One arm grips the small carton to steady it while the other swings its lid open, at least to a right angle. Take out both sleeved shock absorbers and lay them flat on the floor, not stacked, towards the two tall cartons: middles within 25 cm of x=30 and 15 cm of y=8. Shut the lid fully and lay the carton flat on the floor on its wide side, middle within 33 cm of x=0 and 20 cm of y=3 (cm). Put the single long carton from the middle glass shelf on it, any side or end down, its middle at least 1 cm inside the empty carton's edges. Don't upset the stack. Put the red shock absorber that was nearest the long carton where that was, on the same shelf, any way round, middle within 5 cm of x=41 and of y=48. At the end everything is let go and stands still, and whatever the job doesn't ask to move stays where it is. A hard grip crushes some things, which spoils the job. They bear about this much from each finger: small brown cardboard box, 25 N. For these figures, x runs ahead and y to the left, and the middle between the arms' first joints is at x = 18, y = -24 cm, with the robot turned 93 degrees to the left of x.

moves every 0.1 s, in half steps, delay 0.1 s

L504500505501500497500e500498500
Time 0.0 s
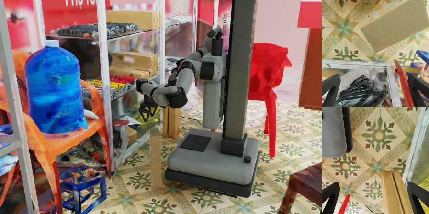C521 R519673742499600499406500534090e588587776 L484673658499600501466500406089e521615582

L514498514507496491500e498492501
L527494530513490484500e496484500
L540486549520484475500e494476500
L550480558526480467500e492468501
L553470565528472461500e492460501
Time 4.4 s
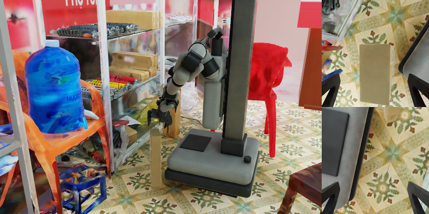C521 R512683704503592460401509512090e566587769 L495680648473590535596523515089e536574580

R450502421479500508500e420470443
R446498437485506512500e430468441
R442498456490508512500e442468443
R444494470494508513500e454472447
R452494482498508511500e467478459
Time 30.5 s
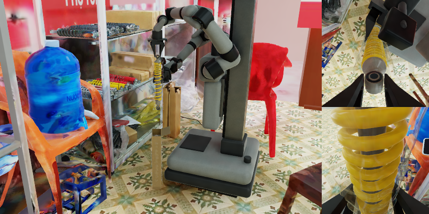C521 R496624677468525409406501534045e573566764 L496588680501600499599499516026e551532623

L499500498500500500523
L499500498500500500521
R496488495 L499506496
R496484495 L499506496
R496484495 L499504498
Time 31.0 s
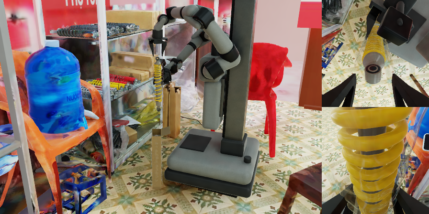C521 R496627678468527409406501534045e573566764 L497587681500600499599500515047e552532622

R496486495 L499504498
R499490496 L499488498499500498513
R501496497 L499472498499500498513
L500478500502498499508
L506492504
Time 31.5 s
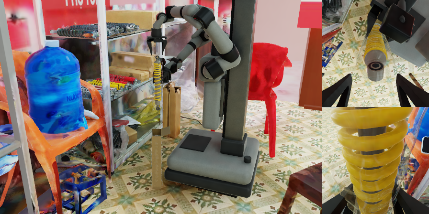C521 R496625678467526409406500534045e573566764 L496585680500600499599500516058e552532623

L505500502
L503502501
L503502503
L503502503e507498508
hold
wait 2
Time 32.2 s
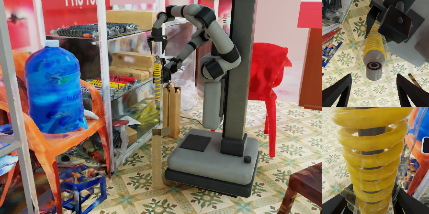C521 R496625678467526409406500534045e573566764 L496584680501600500599499517059e554532623

hold
R498512505504502499490e498502501
R488548520510504494490e488512502
R477602545523506487490e474526504
R470660573535510480490e460546507
R473704598546514474490e454560509
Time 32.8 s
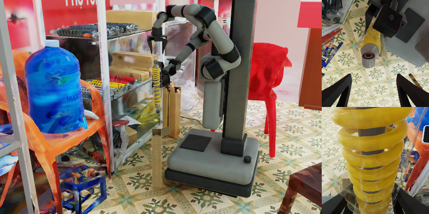C521 R493636682467536412407502536045e570569764 L496584680500600500599500516059e554532624

R490734613552514469490e449576507
R507756626558510467490e445588502
R530764639562508467490e447600495
R553762649568508465490e451608489
R576750653570504465490e459612483
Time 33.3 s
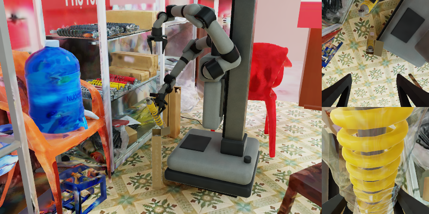C521 R492694714473579445412503547045e558589764 L496584680500600500599500516059e554532624

R588726651569500467490e465614477
R593696642568496472490e473612470
R595662631565494475490e482604464
R590628618560492477490e490594463
R580596602555490481490e495580464
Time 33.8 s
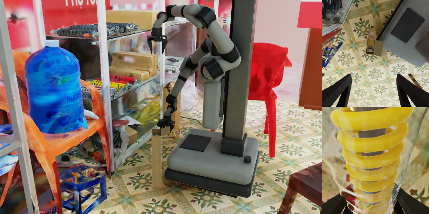C521 R511741749494600497412497548045e551614758 L496584680500600500599500516059e554532624

R565568584546490485490e498566467
R548544563534490489490e501548474
R532524544525494493490e502530482
R515510528516496496490e501514491
R507502523510496498490
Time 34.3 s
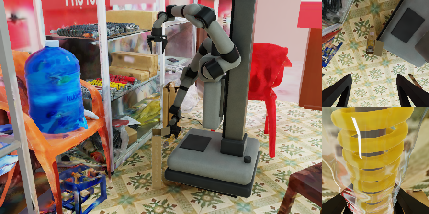C521 R522755762503598522409493542045e551626752 L496584680500600500599500516059e554532624

R502496523509498501490
R505496524508498499490
R504496522508498499490
R504496522508498499490
R505498519508498499490
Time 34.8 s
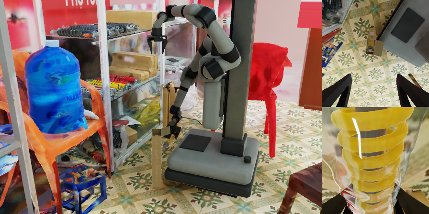C521 R522755762503597523409493541045e551627752 L496584680500600500599500516059e554532624

R503498514
R502500510
R503500503
hold
hold
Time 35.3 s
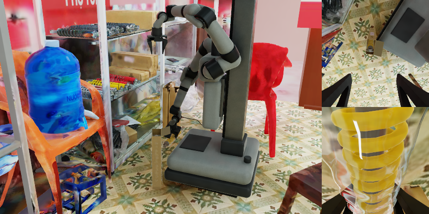C521 R522754764502597526409491541045e551627752 L496584680500600500599500516059e554532624

hold
hold
R501522497 L500500500500500500490
R500538500 L500500500500500500490
R501542497 L500500500500500500494
R501532487
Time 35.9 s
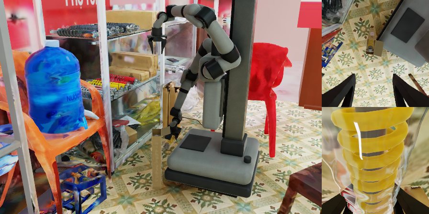C521 R523759766502596528409490540045e551631749 L496584680500600500599500516048e554532624

R495524487 L500500500500500500489e514498509
R495520493 L500500500500500500489e515498511
R499518498 L500498500498500501493
R501516497 L501498502
R498510494 L500500500
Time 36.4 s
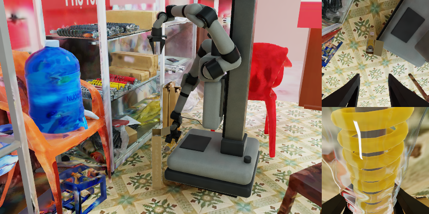C521 R523764765502596528409491539045e551636745 L496584680501600499599500517037e555531625

R495508493 L499500498500500500489
R496510495 L502500499500500500489
R497512499 L502500499500500500494
R501512497
R500506496497502499514
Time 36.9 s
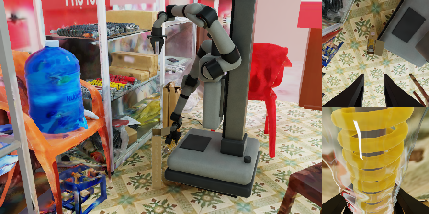C521 R522766765502596528409491539045e550638742 L496584680500600499599500516025e556531625

R498502494497502499509
R497500497497502499509
R499502496
R502502493
R502502493
